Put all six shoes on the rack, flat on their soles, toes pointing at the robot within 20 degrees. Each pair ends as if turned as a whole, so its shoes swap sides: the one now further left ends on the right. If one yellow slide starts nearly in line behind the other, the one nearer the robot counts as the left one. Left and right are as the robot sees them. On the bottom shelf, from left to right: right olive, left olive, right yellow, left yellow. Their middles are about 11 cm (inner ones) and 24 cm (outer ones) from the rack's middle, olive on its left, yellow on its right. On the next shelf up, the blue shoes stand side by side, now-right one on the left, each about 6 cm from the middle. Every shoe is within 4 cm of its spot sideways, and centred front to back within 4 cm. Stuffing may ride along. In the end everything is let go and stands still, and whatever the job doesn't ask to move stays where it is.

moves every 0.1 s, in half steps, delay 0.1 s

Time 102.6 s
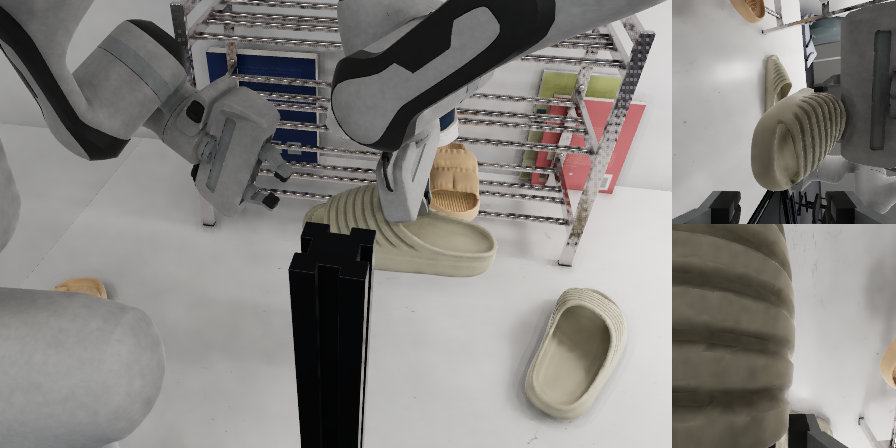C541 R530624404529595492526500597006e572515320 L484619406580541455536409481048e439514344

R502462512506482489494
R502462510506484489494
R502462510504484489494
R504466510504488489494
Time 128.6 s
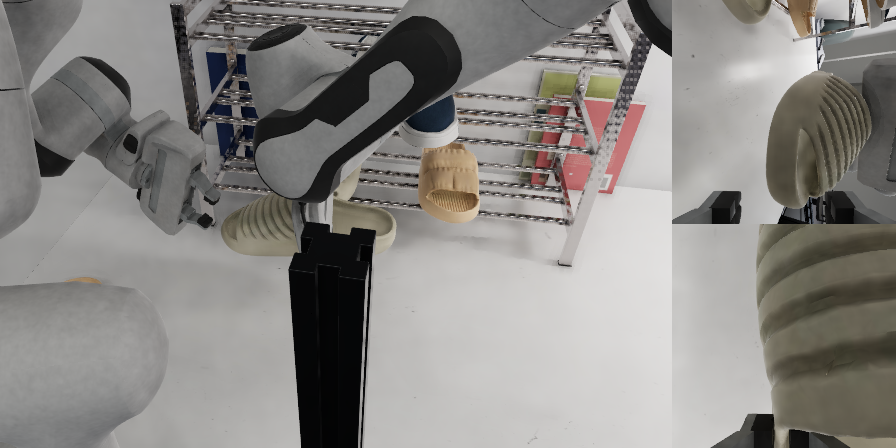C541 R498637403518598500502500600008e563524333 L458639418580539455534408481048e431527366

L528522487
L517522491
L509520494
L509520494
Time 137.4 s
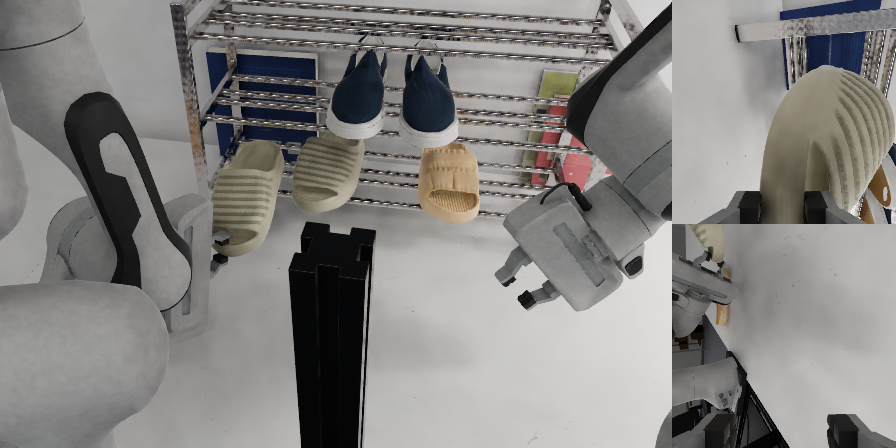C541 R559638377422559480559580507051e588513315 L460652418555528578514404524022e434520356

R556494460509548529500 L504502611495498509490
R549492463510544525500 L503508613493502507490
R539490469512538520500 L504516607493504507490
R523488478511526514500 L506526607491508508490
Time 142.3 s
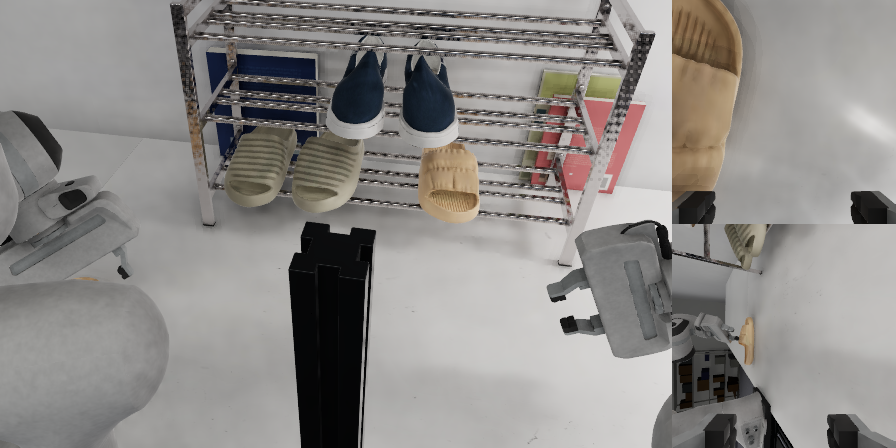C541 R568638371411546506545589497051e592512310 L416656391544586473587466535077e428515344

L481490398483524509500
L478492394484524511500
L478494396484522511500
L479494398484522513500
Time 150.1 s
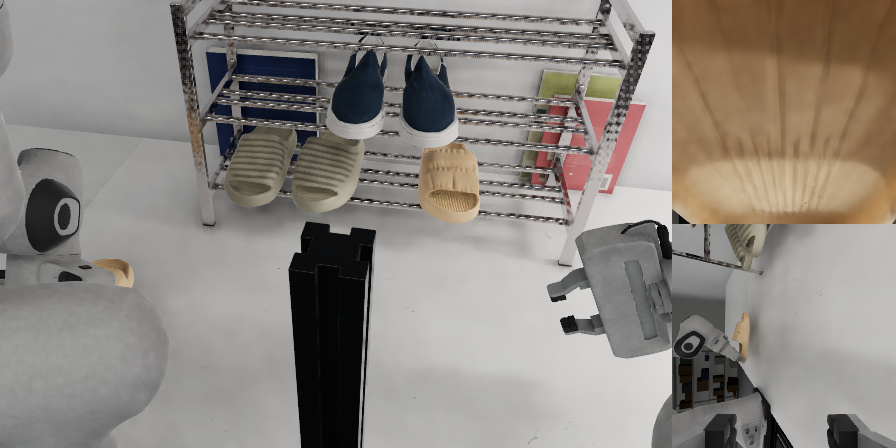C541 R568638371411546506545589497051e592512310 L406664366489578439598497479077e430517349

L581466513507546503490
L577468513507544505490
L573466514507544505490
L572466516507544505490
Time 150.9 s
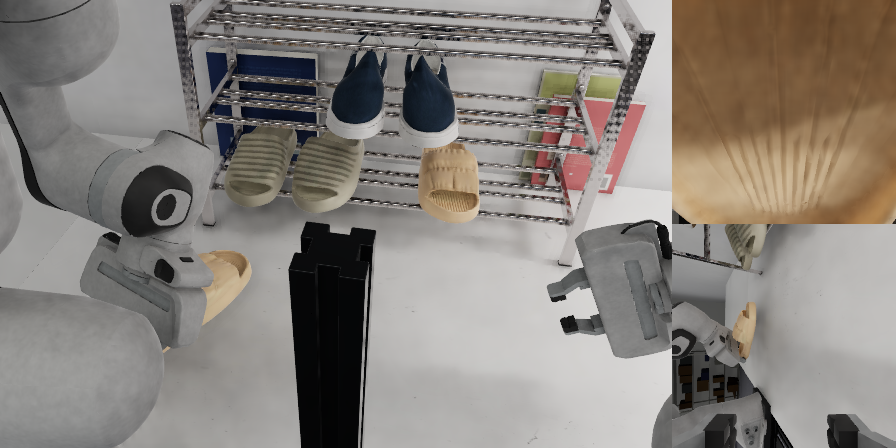C541 R568638371411546506545589497051e592512310 L433660373465579449578495438077e441514344

L563464528509546505490
L562464532509548505490
L563464534507548503490
L563464536507548503490
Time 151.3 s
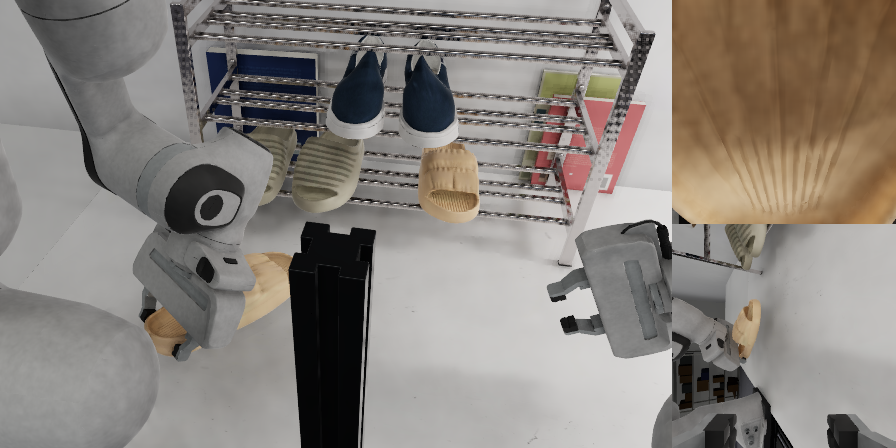C541 R568638371411546506545589497051e592512310 L446658377455579459563496422077e446514341

L563464538507548503490
L564464540507548503490
L564464540507548503490
L564466540507548503490
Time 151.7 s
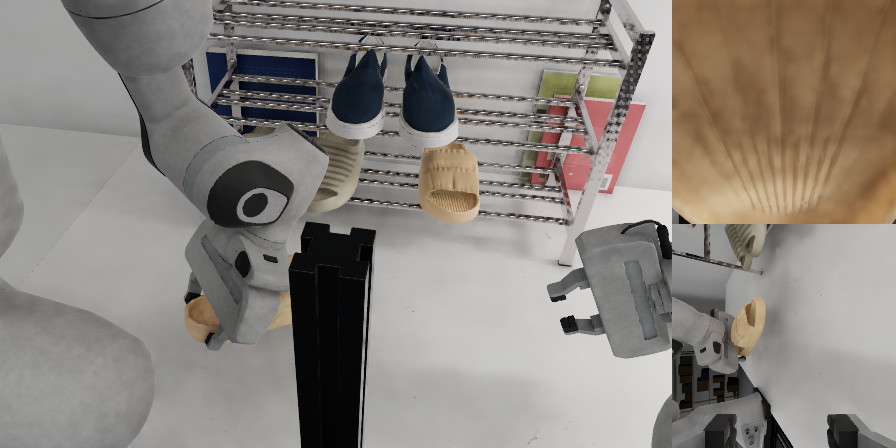C541 R568638371411546506545589497051e592512310 L458655381447580471543496410077e450514340

L564468540507548503490
L565470540507546503490
L566472542507546505490
L568474543507546505490
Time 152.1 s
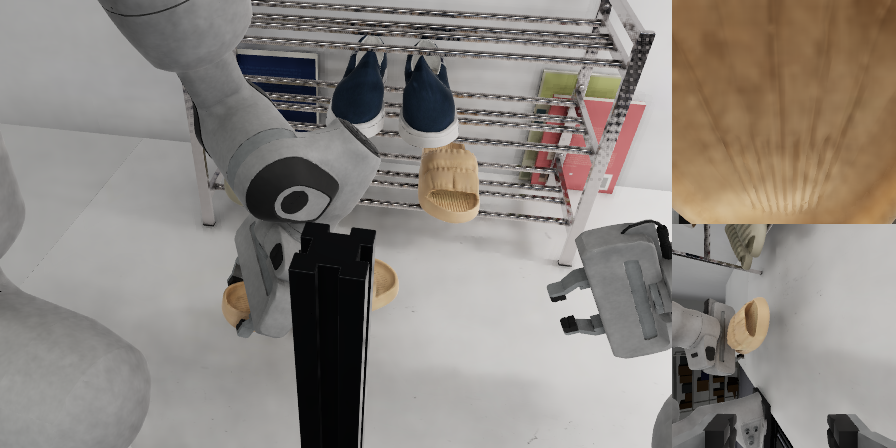C541 R568638371411546506545589497051e592512310 L470651385443581484522496402077e453514338

L568476543507546505490
L570480545507546503490
L570480545505546503490
L572480545505546503490
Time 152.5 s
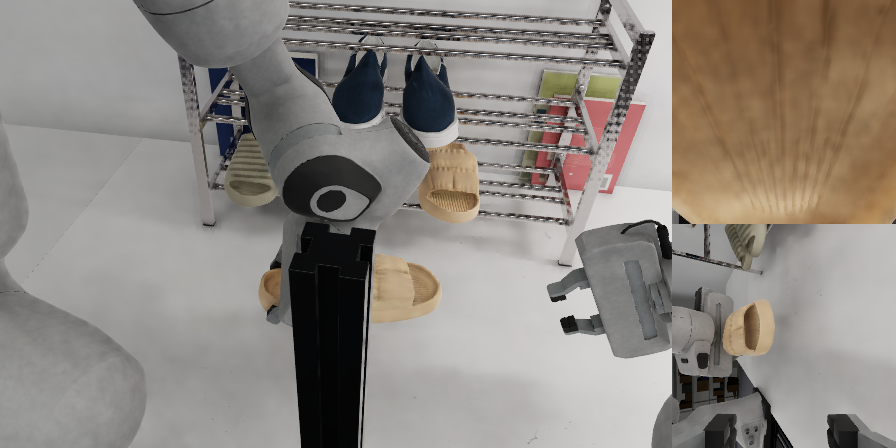C541 R568638371411546506545589497051e592512310 L483648389441581498499497400077e456515338

L573480547505546505490
L573478547507546505490
L575478546507544503490
L575478546507544503490
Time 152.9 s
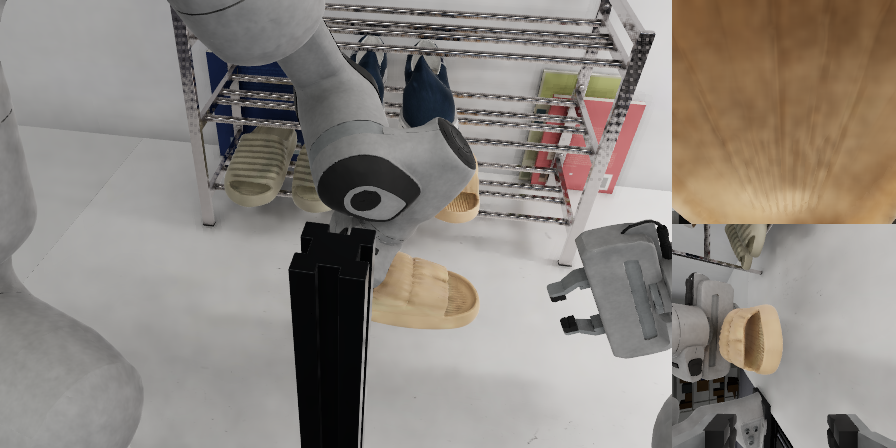C541 R568638371411546506545589497051e592512310 L495646392442581511476497403077e459516339

L549482540507532503490
L543482539507530503490
L539484538507528503490
L539482536509526503490
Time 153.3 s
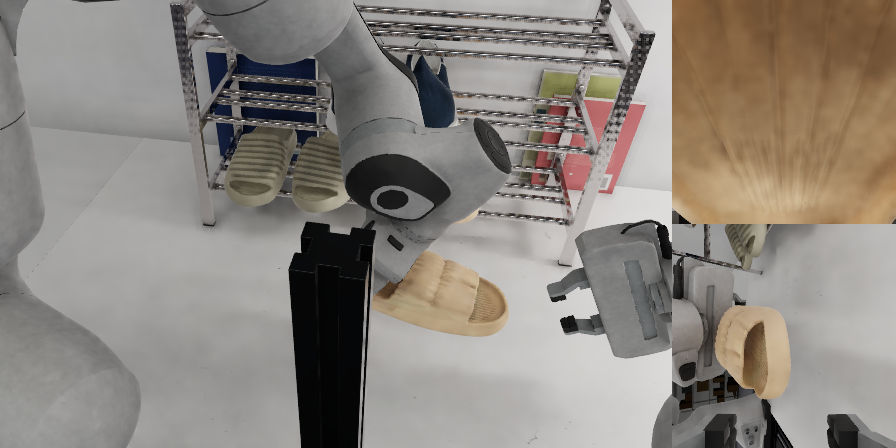C541 R568638371411546506545589497051e592512310 L504644396445581520461497408077e462517341

L530484532509522503490
L527486530509518503490
L521486529509518503490
L519486529508516501490
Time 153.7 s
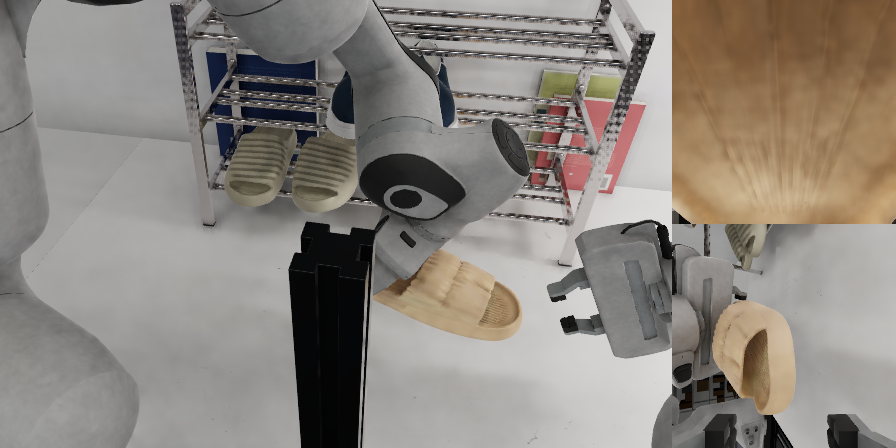C541 R568638371411546506545589497051e592512310 L509644397447581525453497412077e463518341

L517486528506514501490
L517486528506514501490
L517486528508514501490
L516486526508514501490
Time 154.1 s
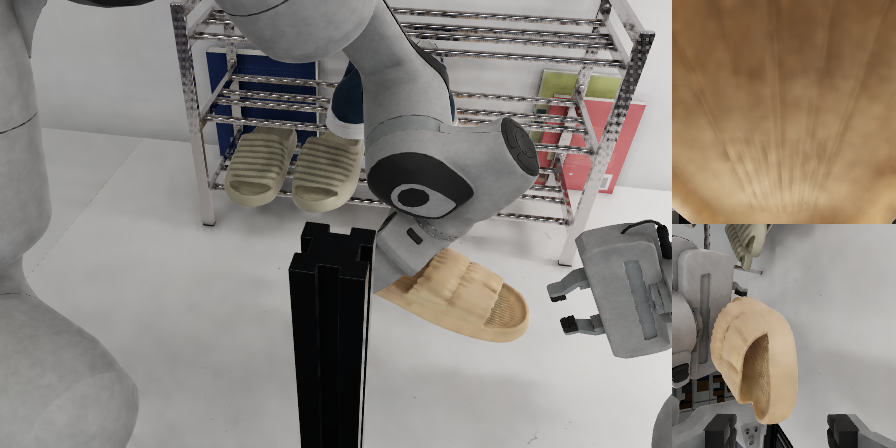C541 R568638371411546506545589497051e592512310 L512643398448581528449497414077e464518342

L512488524508512501490
L508488521508508501490
L502490522508506501490
L499490520508506501490
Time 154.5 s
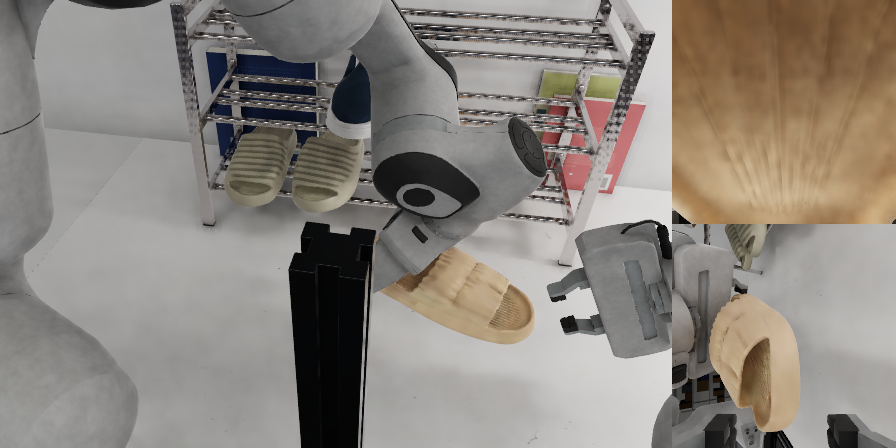C541 R568638371411546506545589497051e592512310 L514643399449581529446497416077e464518342

L497490521508506501490
L497490521508504501490
L497490517508502499490
L496492513
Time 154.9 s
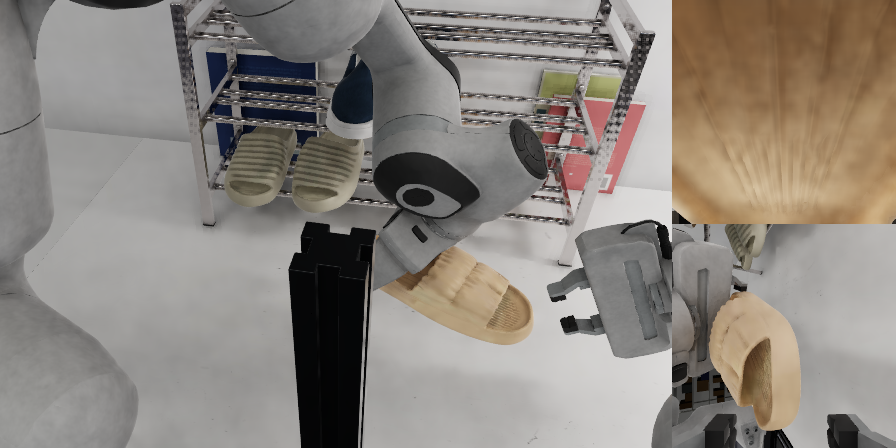C541 R568638371411546506545589497051e592512310 L514642400450580532444498417077e464518342

L493494509
L495496505
L496498501
hold
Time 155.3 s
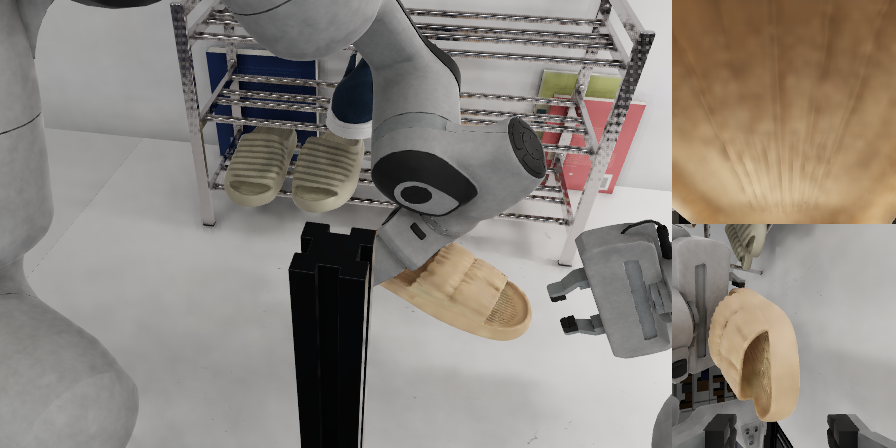C541 R568638371411546506545589497051e592512310 L514642402449580533444499417077e464518342

hold
hold
hold
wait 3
L498498498
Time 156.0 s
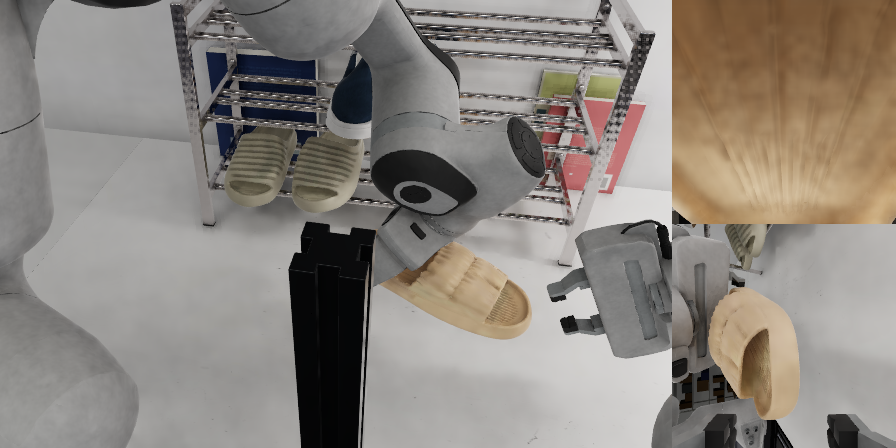C541 R568638371411546506545589497051e592512310 L514642402450580533445500417077e464518342

L497498496
L497498496
L497498496
L497500496
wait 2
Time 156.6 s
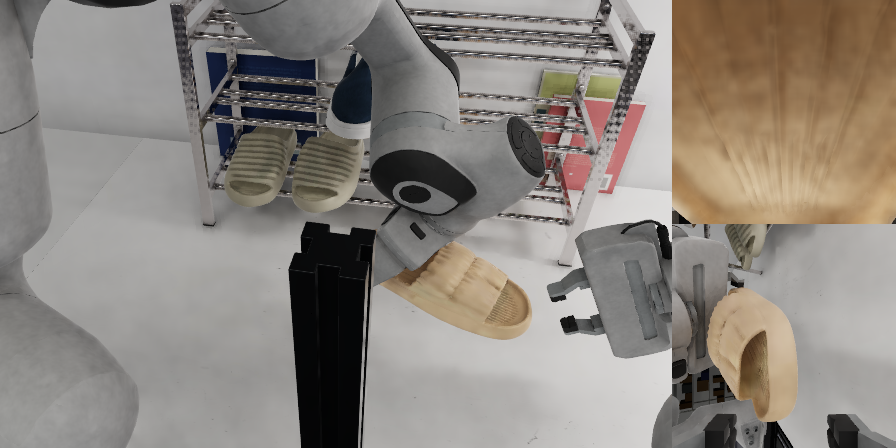C541 R568638371411546506545589497051e592512310 L514641401450580534444500417077e464518342

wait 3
R487508508500498500500
R474516513
R470520515
R468526514
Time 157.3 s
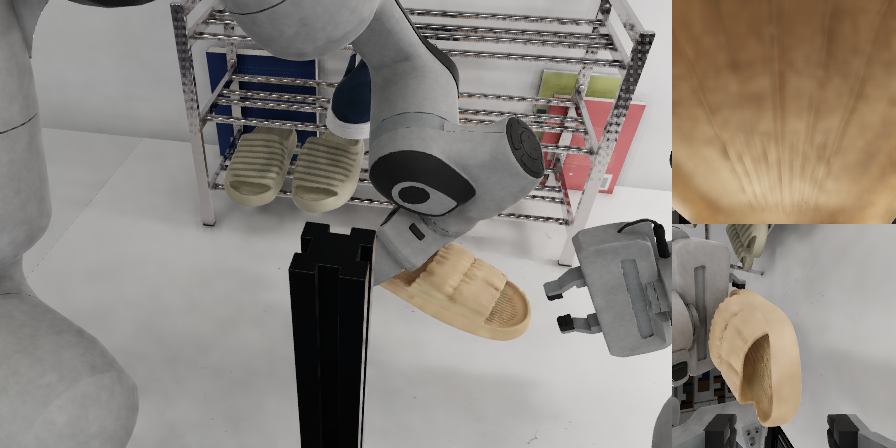C541 R566638372411545507545589497051e591512310 L514641401450580534444500417077e464518342

R469530511
R473532509
R477532508
R481530507
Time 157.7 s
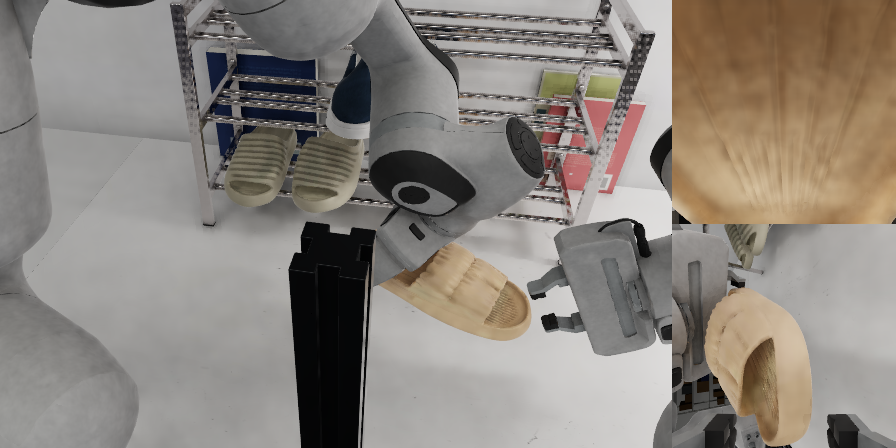C541 R562639372411546506545589496051e590512311 L514641401450580534444500417077e464518342

R483530507
R483530507
R481530507
R485526507502494500500
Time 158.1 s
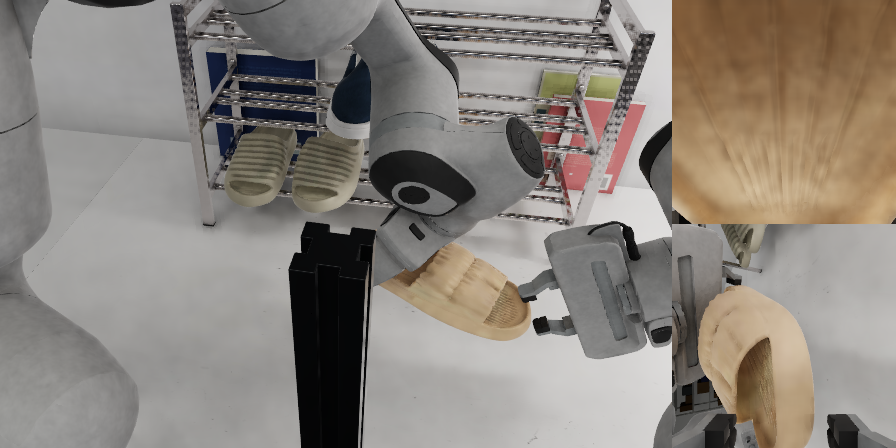C541 R560640372411546506545589495051e590512313 L514641401450580534444500417077e464518342

R491524508502494500500
R495522509
R498520511
R498520511
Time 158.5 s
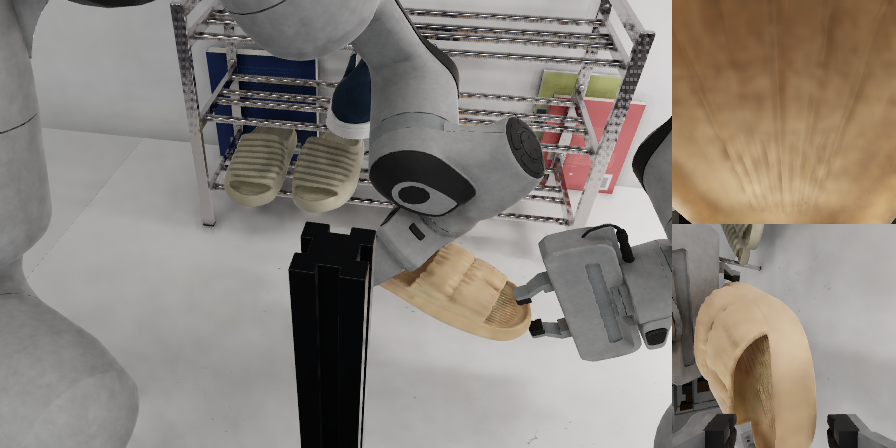C541 R559641372411546506545589495051e590512314 L514641401450580534444500417077e464518342

R498520511
R497520509502496500460
R499516506502498500460
R501510504502500500464
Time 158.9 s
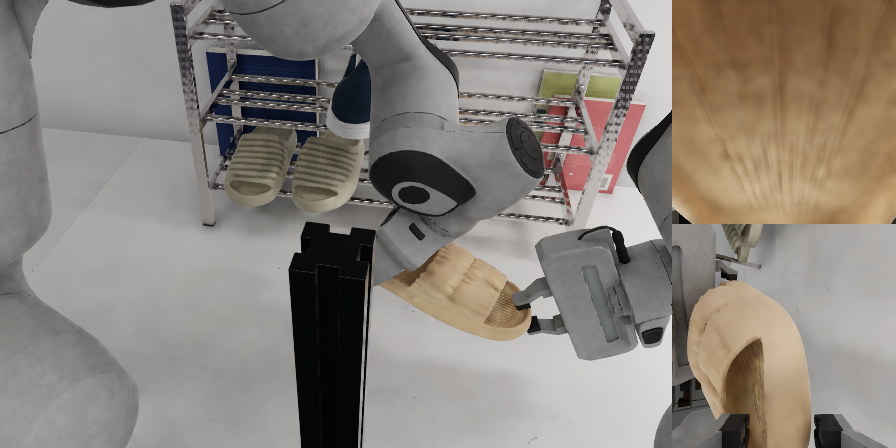C541 R559643373411546504546589498024e590513316 L514641401450580534445500417077e464518342

R500502502500502502476
R502500502500502500476
R502498500500502500476 L504498499
L504498499
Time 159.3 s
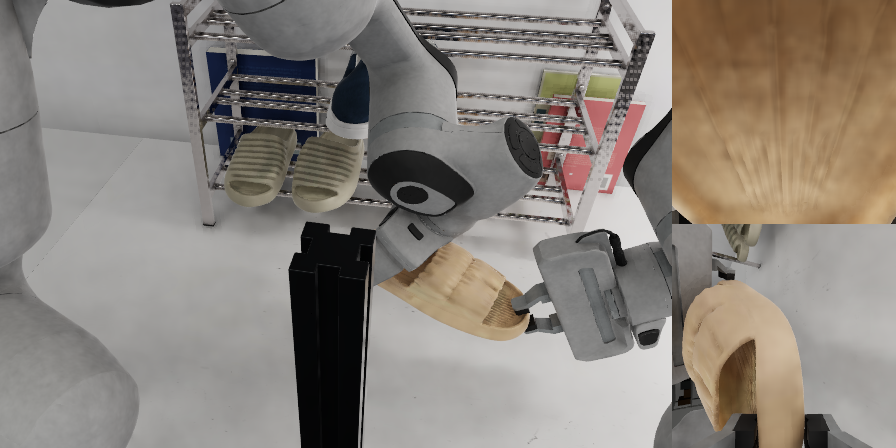C541 R558644373411546504546589498024e590514318 L513642401450580533445500417077e464518342

L504498499
L504498499
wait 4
L502500500498502500514
hold
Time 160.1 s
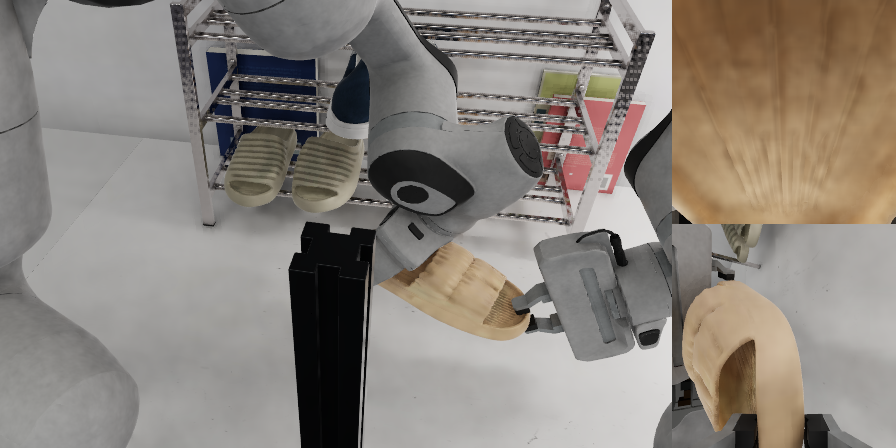C541 R559644373411546505546589498024e590514318 L513641402450580534445500417077e464518342

hold
hold
hold
R498496498 L496502499
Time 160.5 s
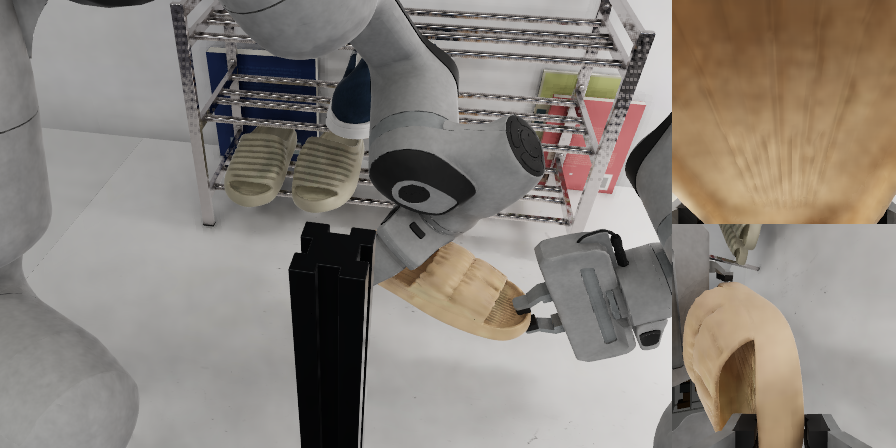C541 R559644374411546506546589497024e590514318 L515641402451580534443500418078e464518342

R497496496 L492502499
R497496496 L490502502
R497496496 L490502502
R497496496 L492502501
R497496496 L492502501
R497496496 L492502501
R497496496 L492502499
R497496496 L494502499
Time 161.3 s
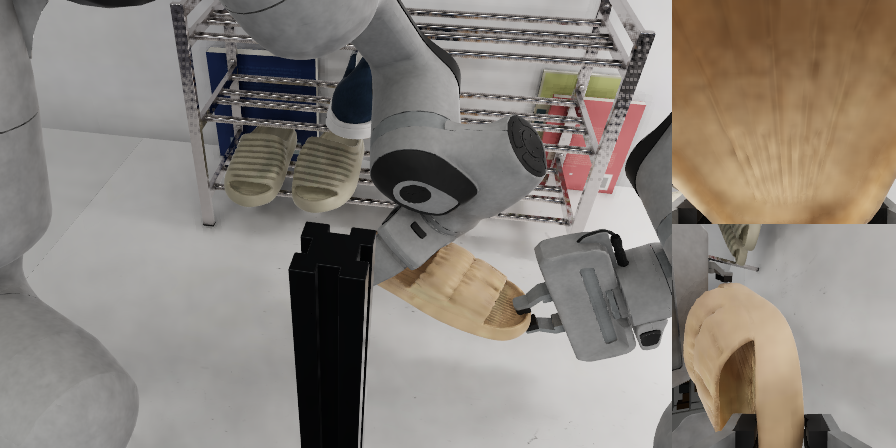C541 R559644374411546506546589497024e590514318 L514641402451580534444500417078e464518342

R497496496 L496502499
R499496496
R499498496
hold
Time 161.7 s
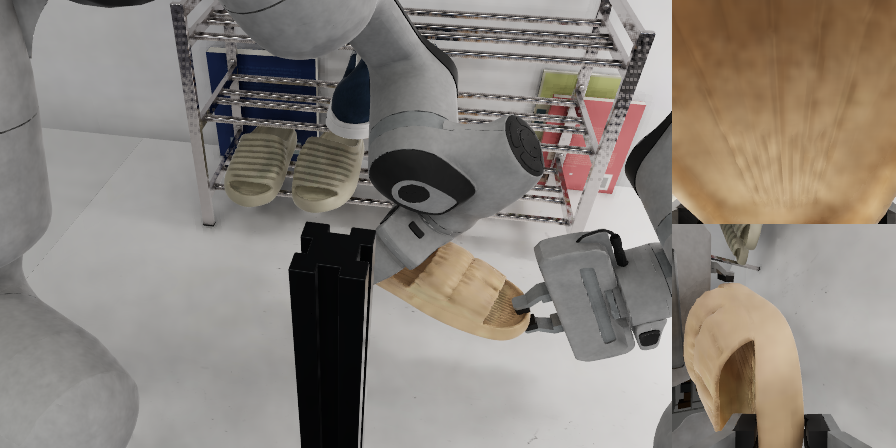C541 R559644373411546505546589498024e590514318 L514641401450580533444499417078e463518341

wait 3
L487478508
L472456517
L453440524
L438430527
L424436519
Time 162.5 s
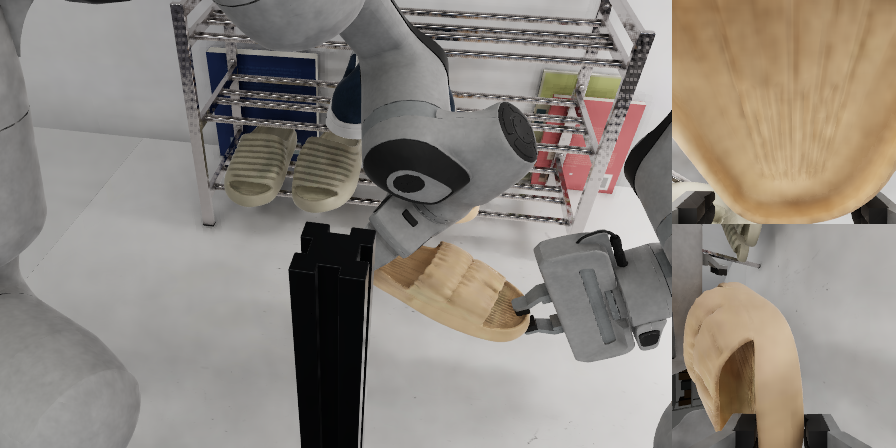C541 R558644373411546504546589498024e590514318 L510636405450580532444498417078e460516339

R503498504 L416448510
R503498504 L415462502
R503498504 L417470500
R511498506500514500490 L419474501
